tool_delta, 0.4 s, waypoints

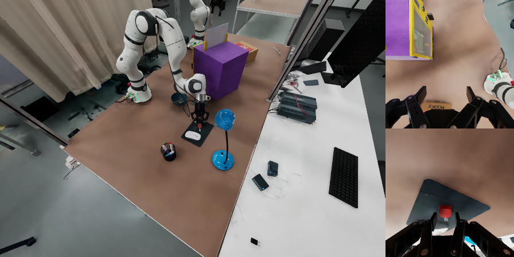R 48 836 644, 2 79 -61, 100 0 3, 45. L 197 408 1519, -11 99 -10, -63 0 78, 89. Camera 861, -1 81 59, 100 1 0

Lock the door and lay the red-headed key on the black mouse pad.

R440498420501501500540 L500500500500500500499
